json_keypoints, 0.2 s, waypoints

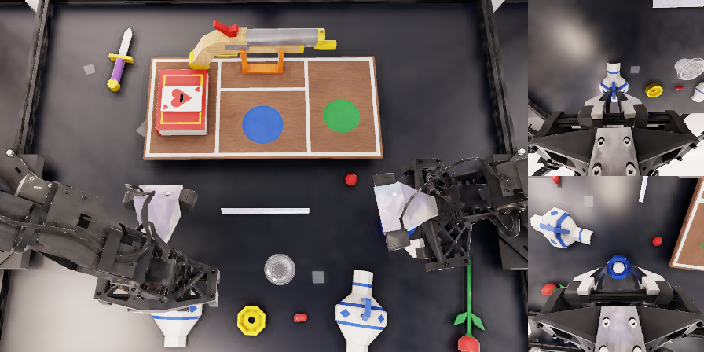R -24 -212 37, -5 26 -96, 99 14 -1, 48. L -134 138 54, -18 0 -98, -2 -100 0, 8. Camera -131 -2 693, 27 1 -96, 0 -100 -1
{"right": {"points": [-18.5, -242.9, 153.1, -57.7, -216.3, 37.8, 9.6, -207.1, 37.0]}, "left": {"points": [-111.8, 137.8, 172.0, -133.8, 124.0, 54.0, -133.3, 151.8, 53.9]}}

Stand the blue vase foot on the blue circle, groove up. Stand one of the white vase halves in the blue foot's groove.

{"right": {"points": [-8.1, -209.7, 185.3, -38.3, -179.3, 70.0, 16.3, -177.7, 69.1]}, "left": {"points": [-112.2, 138.7, 172.1, -133.7, 127.9, 54.1, -133.3, 147.9, 53.9]}}
